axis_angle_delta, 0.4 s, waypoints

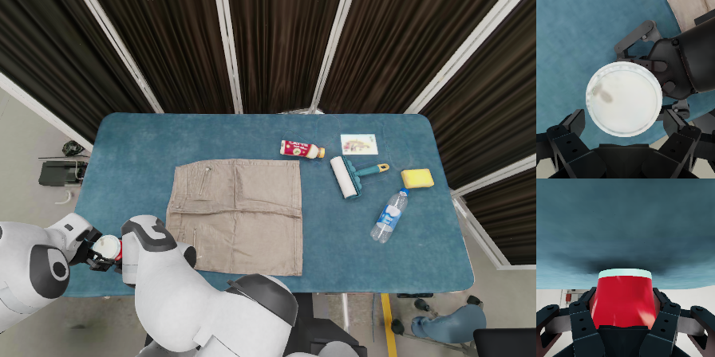R 280 492 26, 3 89 -45, -100 3 0, 56. L 266 491 113, -1 -1 -100, -48 -88 1, 85. Camera 264 -6 884, 35 1 -94, 8 -100 2

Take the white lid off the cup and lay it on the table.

right position: 0.0 0.0 0.0; rotation: -0.22 -0.76 0.61 0.4; gripper: 5.6
left position: 2.1 -1.0 -0.1; rotation: 0.91 -0.26 0.32 0.4
